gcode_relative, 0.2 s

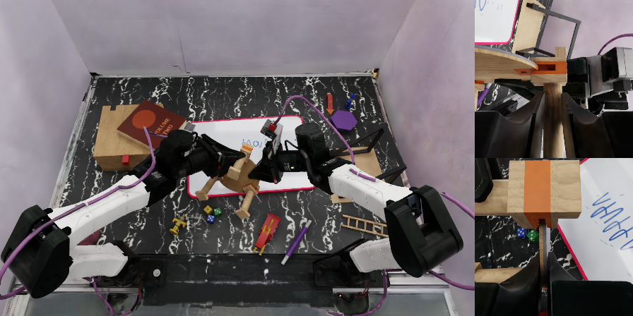R 246 -35 147, 18 91 -37, 86 -33 -40, 5. L 256 4 217, 55 -74 -39, 32 -24 92, 19. Camera -168 12 930, 51 -1 -86, 0 -100 1

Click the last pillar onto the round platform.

T1 G91 G1 X0.0 Y0.0 Z0.0 A0.0 B0.0 C0.0 S0.0
T2 G91 G1 X-2.2 Y1.9 Z-6.7 A0.0 B0.0 C0.0 S0.0
